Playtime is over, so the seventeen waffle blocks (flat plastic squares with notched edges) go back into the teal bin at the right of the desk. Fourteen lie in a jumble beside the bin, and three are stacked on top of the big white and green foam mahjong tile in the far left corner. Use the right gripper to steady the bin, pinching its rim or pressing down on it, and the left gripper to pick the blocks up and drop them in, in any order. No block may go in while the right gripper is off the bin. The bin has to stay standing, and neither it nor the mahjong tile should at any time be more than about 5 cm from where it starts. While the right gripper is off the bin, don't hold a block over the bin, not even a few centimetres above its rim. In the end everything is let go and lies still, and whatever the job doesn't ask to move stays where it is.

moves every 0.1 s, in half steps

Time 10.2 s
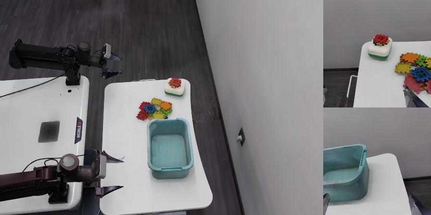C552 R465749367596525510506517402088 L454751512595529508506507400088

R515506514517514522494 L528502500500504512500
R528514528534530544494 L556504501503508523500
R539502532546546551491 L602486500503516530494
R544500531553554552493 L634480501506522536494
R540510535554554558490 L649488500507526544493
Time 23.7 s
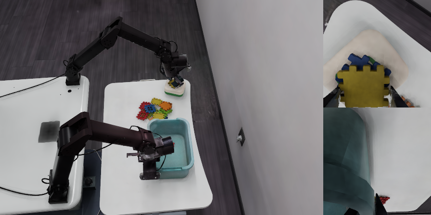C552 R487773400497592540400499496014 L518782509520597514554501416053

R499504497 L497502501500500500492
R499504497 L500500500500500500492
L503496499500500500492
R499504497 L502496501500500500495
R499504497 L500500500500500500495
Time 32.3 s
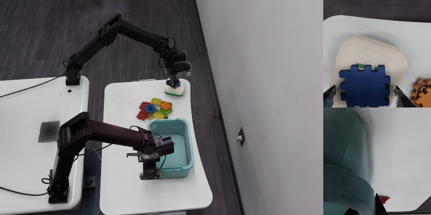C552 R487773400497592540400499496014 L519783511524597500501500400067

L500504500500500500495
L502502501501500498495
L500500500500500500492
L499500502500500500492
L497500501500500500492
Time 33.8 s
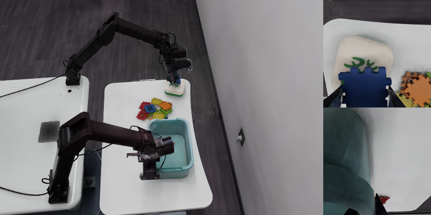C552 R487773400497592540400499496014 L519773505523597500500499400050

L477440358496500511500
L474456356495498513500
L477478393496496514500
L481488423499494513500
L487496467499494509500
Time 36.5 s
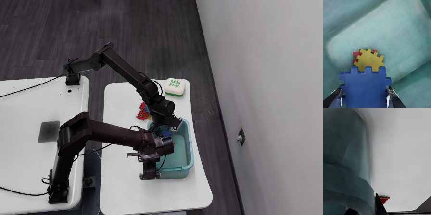C552 R487773400497592540400499496014 L506774426528594481446499416053

R499504497 L521524489494514487518
L516500489493508491511
R499504497 L505494491496506495500
R499504497 L504492498
R499502497 L504492498
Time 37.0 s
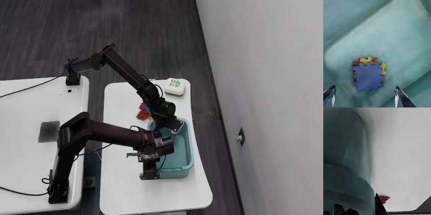C552 R487773400497592540400499496014 L508777425531593478443500418067

R499504497 L503490499
R499504497 L503490499
L503490499
L503492499
L501494498
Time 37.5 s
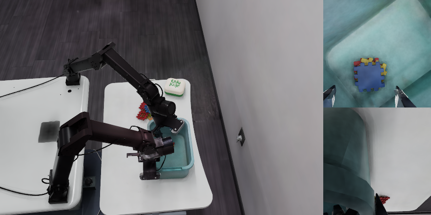C552 R487773400497592540400499496014 L508776425531592478442500418067

R499502497 L501496498
R499502497
L501468498498496503500
R499504497 L500438500498492508500
R499502497 L489422542496488514500
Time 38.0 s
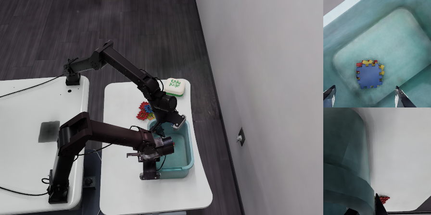C552 R487773400497592540400499496014 L509766425531592476444498418067

L474434587497484521500
R499504497 L470466629496480523500
L474490645495480520500
R499502497 L471516643493482519500
L473522640493484516500
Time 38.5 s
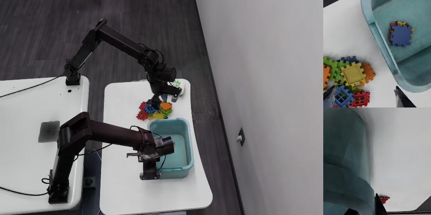C552 R487773400497592540400499496014 L502761457518596477460486410067

R499504497 L475534632493486516500
R499504497 L476550630493486516500
L475570625493486516500
L475576620493486516500
L483574590492490514500
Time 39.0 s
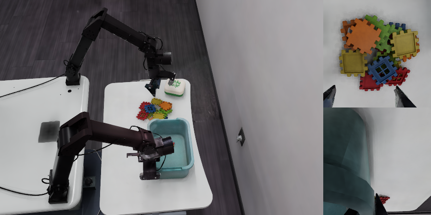C552 R487773400497592540400499496014 L495774489509596474476477406067

L487576565493492512500
L490564524494496510500
L495546501496498507500
L499524490
R499502497 L498516492
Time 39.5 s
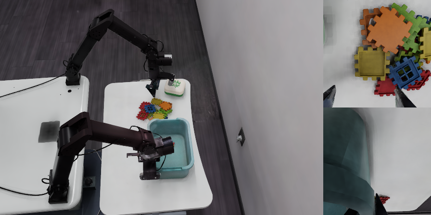C552 R487773400497592540400499496014 L494784495506596472479474406067

R499502497 L496510495
R499504497 L494510494
R499504497 L494510494
R499502497 L495510497
L495508497
R499504497 L497504498
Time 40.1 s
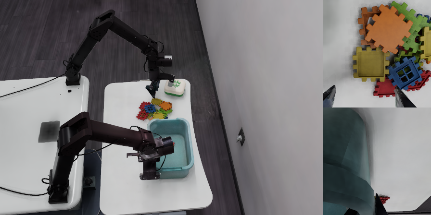C552 R487773400497592540400499496014 L494785494505596471479473406067

R499504497
hold
L502520492502486501500
L505538484504472500500
L509544485505476499500
R499502497 L513538489505486496500
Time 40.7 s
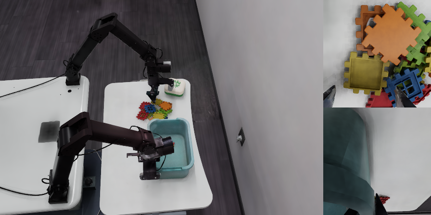C552 R487773400497592540400499496014 L494791491507596473490474404067

R499502497 L512528496504494498500
R499504497 L508522498
R499504497 L506514501
R499502497 L508506502
L507502504502500497478
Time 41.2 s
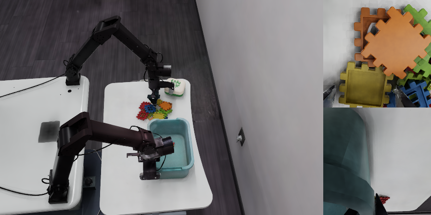C552 R487773400497592540400499496014 L495795490508596473492474404062

R499504497 L505500503504500498478
R499504497 L504500505504500498488
L502500504503500499494
L502500504503500499494
L502500504503500499494
L502476504503500499504
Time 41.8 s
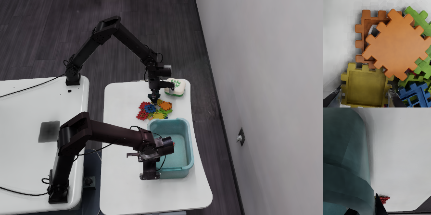C552 R487773400497592540400499496014 L495795490508596475492475403051

L502454501
R499502497 L504416481508500502500
L507390460516500505500
R499504497 L506386439526502511500
R499502497 L500396433534500518500
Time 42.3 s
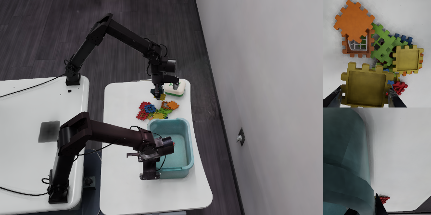C552 R487773400497592540400499496014 L500774481507599486490487401051

L493428449531498518500
R499504497 L483454469526496518500
R499504497 L487478495516496512500
L490492508508496507500
R499502497 L493500508
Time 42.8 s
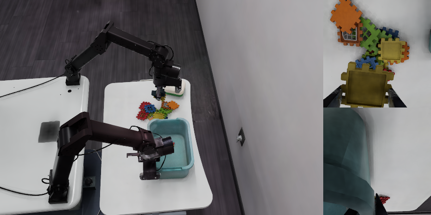C552 R487773400497592540400499496014 L499765475499600500490500400051

L497500505
hold
R499504497
R499504497
hold
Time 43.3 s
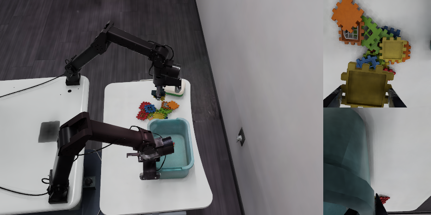C552 R487773400497592540400499496014 L499765475498600500491500400051

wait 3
L504488474495490497500
R499502497 L508476447491480495500
L513466400483464490500
R499504497 L513466368475452487500
R499504497 L516478351471444485500
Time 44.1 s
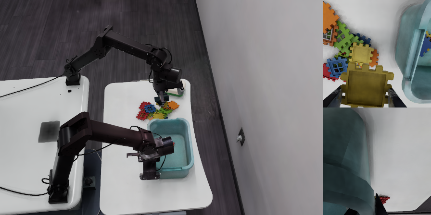C552 R487773400497592540400499496014 L501760460506600493510492401051

L520490349468442483500
R499502497 L524510354470440484500
L529520357471440485500
R499504497 L529546401477450488500
L523564442481458489500
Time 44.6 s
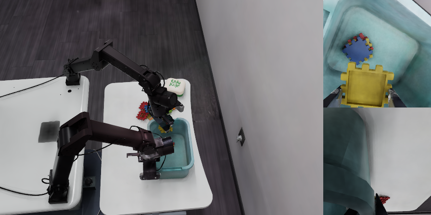C552 R487773400497592540400499496014 L505767427523595480550470418051

L523550477486470489516
L523520488488478488516
L518492490490490489511
L512486491493496491500
R499502497 L508486495497500493500
